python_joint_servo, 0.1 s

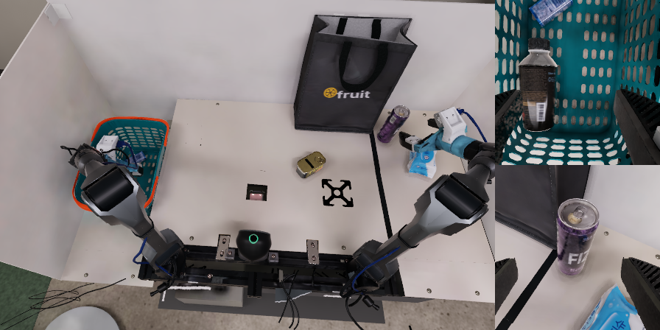R joints -49 104 -77 62 61 -107, 418 -465 313, 76 31 -57, 45 -89 12, 96. L joints 46 95 -55 -21 43 60, 265 496 181, 32 1 -95, 5 -100 1, 84. Camera -197 44 1093, 50 3 -87, 6 -100 0
right.servo_j([-0.860, 1.808, -1.340, 1.082, 1.073, -1.859])
right.gripper.move(0.096)
left.servo_j([0.810, 1.659, -0.968, -0.369, 0.755, 1.038])
left.gripper.move(0.084)

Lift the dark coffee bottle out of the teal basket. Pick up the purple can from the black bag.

right.servo_j([-0.890, 1.952, -1.479, 1.137, 1.199, -1.979])
left.servo_j([0.838, 1.767, -1.034, -0.393, 0.738, 1.102])
left.gripper.move(0.083)
